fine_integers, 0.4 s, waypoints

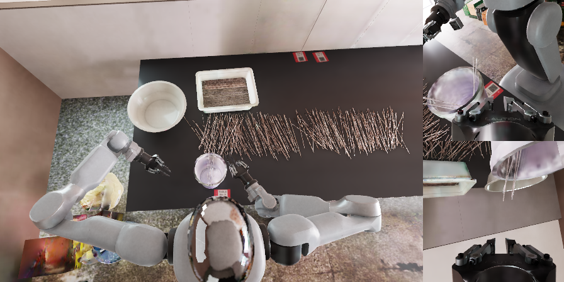R 374 -76 361, 85 51 -12, -49 85 16, 18. L 305 224 327, -37 -68 -63, -71 65 -27, 19. Camera 52 12 1389, 37 -1 -93, -4 -100 -1
37449,-7602,36106,-3264,16915,5281,1834,30549,22363,32735,8259,-22234,7320,1936

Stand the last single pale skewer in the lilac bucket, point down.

37490,-9175,36591,-3235,16774,5285,1932,30548,22366,32733,8247,-22243,7326,2000
